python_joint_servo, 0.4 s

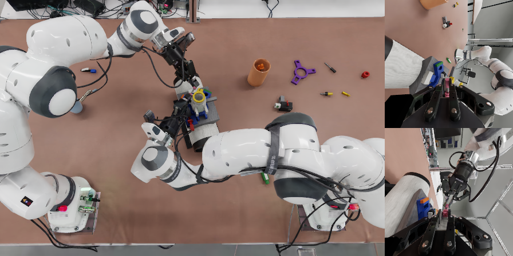R joints 81 49 4 -81 -76 71 46, 338 31 241, 87 -49 -1, 0 -1 100, 19. L joints -35 34 2 -90 -60 94 29, 399 5 247, -64 -60 -47, -23 -43 87, 11. Camera -87 14 1038, 35 0 -94, -1 -100 0
right.servo_j([1.407, 0.863, 0.068, -1.409, -1.335, 1.239, 0.798])
right.gripper.move(0.019)
left.servo_j([-0.613, 0.594, 0.035, -1.574, -1.048, 1.642, 0.502])
left.gripper.move(0.011)

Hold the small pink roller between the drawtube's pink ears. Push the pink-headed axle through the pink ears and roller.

right.gripper.move(0.000)
left.servo_j([-0.612, 0.590, 0.036, -1.585, -1.051, 1.639, 0.506])
left.gripper.move(0.000)
